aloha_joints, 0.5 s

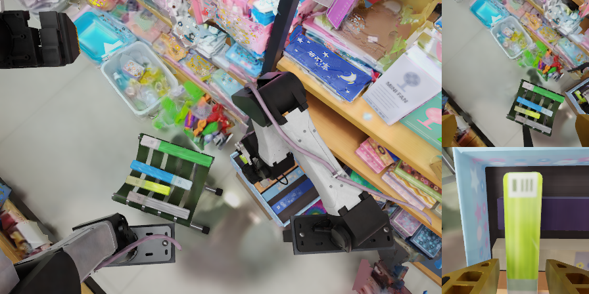R joints 31 168 47 43 0 -2, 214 -96 -296, 17 12 -98, 54 -84 -1, 34. L joints 14 76 99 -83 7 12, 275 277 326, 52 1 -85, 0 -100 -1, 93. Camera -2 27 704, 28 -2 -96, -6 -100 0
[0.238, 1.324, 1.726, -1.442, 0.119, 0.211, 0.99, 0.548, 2.927, 0.817, 0.745, -0.006, -0.032, 0.36]

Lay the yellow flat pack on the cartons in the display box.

[0.238, 1.324, 1.726, -1.443, 0.119, 0.211, 1.00, 0.549, 2.880, 0.799, 0.738, -0.006, -0.032, 0.33]
